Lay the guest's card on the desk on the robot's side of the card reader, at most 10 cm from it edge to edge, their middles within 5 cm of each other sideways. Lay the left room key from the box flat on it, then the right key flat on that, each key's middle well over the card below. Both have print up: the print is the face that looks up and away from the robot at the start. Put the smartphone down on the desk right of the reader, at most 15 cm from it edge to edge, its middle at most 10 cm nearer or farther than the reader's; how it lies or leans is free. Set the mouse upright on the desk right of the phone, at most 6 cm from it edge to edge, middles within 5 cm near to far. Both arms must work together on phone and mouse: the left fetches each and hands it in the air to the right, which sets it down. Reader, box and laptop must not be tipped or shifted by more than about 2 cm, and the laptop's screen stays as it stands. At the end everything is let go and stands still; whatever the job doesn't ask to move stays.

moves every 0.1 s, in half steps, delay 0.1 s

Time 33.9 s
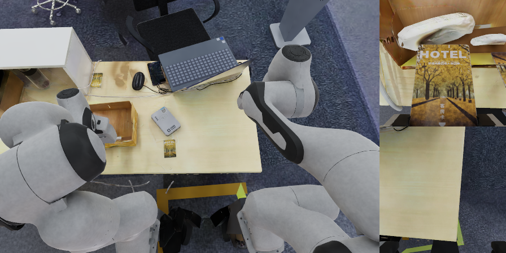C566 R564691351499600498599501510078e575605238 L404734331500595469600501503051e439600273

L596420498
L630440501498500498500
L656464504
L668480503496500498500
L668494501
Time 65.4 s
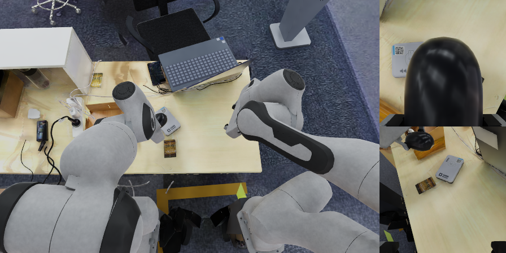C566 R532698345456589505531511594078e601609244 L466722347514599505550498413059e455599254

R420554497517452519500 L620512476514556477500
R426552497515456517500 L623516486512552475500
R430548499515460515500 L625520494510550477500
R442540502513466511500e480480593 L610522501505542478500
R452534505511470511500e475482580 L598522509505536480500
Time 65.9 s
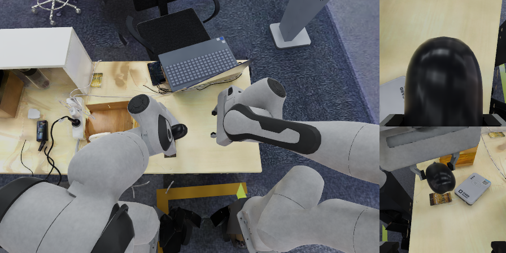C566 R518707342445584497503505600078e604606260 L485725340526596505521499402059e454599254

R465524512510478507500 L579516517503528482500
R475516516508484505500 L565512522503522486500
R485510519508492503500 L547506523503514488500
R491504517506496502500 L536502524503510490500
R495502516 L529498522503506490500
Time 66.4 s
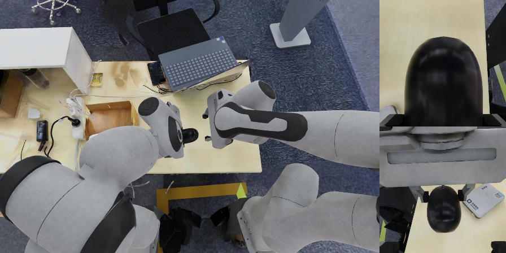C566 R514710341444582494491502600078e602605268 L493728339531595502510499401059e454599260

R497500516 L527496522503506492500
R497500516 L525496520503504492500
R497500514 L525496520503504492500
R497500514 L525496520501504492500
R497500514 L525496520501504492500
R497500514 L525496520501504492500
R497500514 L525496518501504492500
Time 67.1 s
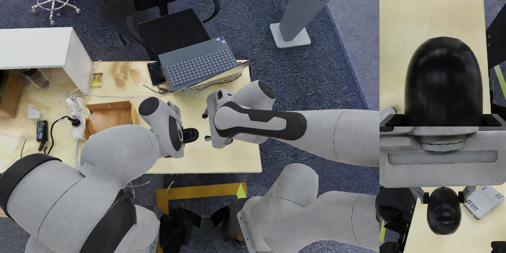C566 R513710342443582494491501600078e602604269 L493728339531595502510499401059e454599261

R497502512 L525496518501506492500
R497502508 L523498516501504492500
R498502504 L519498513500504494500
L517498511500504494500
L517498511500504494500
